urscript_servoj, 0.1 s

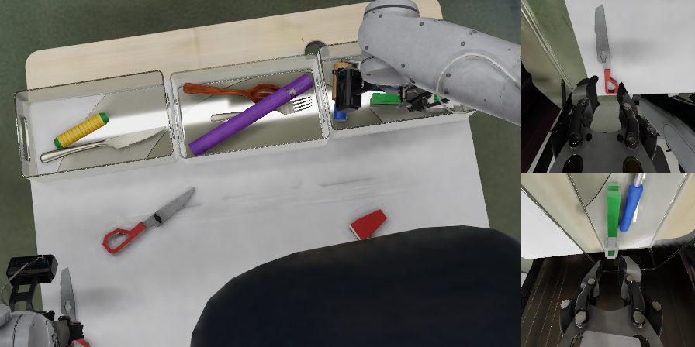R joints -4 -68 -33 -62 -20 -28 69, 443 -279 100, -7 -39 -92, 98 -17 0, 28. L joints 27 -11 29 -115 -3 31 -22, 147 364 66, 0 -1 -100, -6 -100 1, 31. Camera 187 34 1117, 16 -2 -99, -15 -99 0
servoj([-0.0646, -1.1798, -0.5732, -1.0814, -0.3433, -0.4904, 1.2059]) # right
rq_move(195) # right
servoj([0.4775, -0.1918, 0.5109, -2.0126, -0.0540, 0.5379, -0.3908]) # left
rq_move(189) # left

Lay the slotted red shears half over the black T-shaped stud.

servoj([-0.0454, -1.1702, -0.5683, -1.1033, -0.3330, -0.4873, 1.2222]) # right
rq_move(196) # right
servoj([0.4857, -0.1944, 0.5145, -2.0103, -0.0565, 0.5558, -0.3784]) # left
rq_move(187) # left
